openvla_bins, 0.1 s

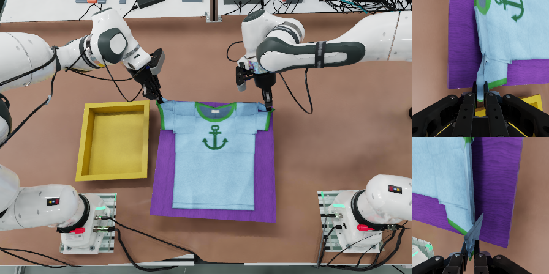R 246 -118 964, 27 68 69, 6 -72 69, 12. L -180 -147 968, 38 65 66, -8 73 -68, 12. Camera 1043, -3 -32 -95

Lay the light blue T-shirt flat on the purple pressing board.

128 126 130 128 128 128 0 128 127 130 128 128 128 0
